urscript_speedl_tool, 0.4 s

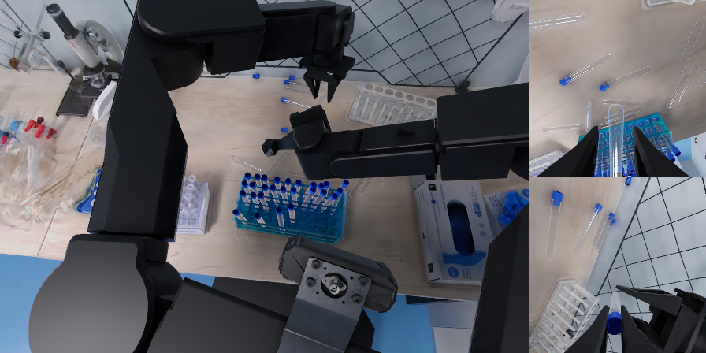R 82 551 407, 6 45 89, -35 -82 44, 11. L 115 564 467, 2 97 -23, 87 -13 -47, 31. Base. Camera 722, -3 91 42, 100 4 0

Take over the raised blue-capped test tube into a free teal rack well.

speedl(in_tool([0.016, -0.010, -0.027, 0.33, 0.12, 0.19]), a=5) # right
rq_move(255) # right
speedl(in_tool([-0.001, 0.002, -0.009, 0.00, -0.02, 0.05]), a=5) # left
rq_move(174) # left
set_base([0.000, 0.000, 0.000])
